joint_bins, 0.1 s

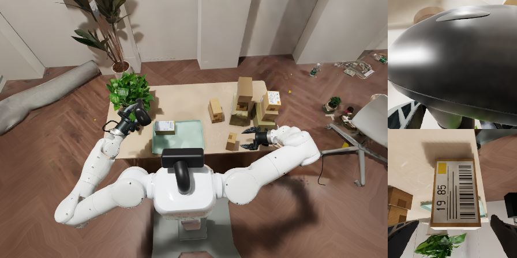R joints 26 -28 -87 -75 -98 42 -54, 368 -323 129, 23 79 -57, -96 28 0, 81. L joints 131 -29 -117 -120 -1 -21 0, 440 257 355, 84 -53 9, -19 -45 -87, 49. Camera -199 -46 1256, 49 1 -87, 0 -100 -2

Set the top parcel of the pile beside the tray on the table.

126 127 129 127 128 128 131 255 128 128 128 128 128 128 128 14
